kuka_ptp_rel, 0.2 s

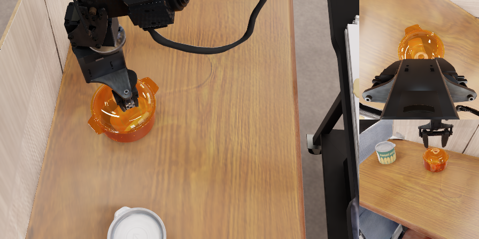R joints 3 29 -15 0 74 -27, 413 23 93, 0 0 -100, 50 -87 0, 42. Camera 299 299 566, 7 -45 -89, -99 -12 -1

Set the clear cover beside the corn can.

PTP_REL {A1 -0.04, A2 0.19, A3 -0.24, A4 0.00, A5 0.14, A6 -0.01}
GRIP(42.1)
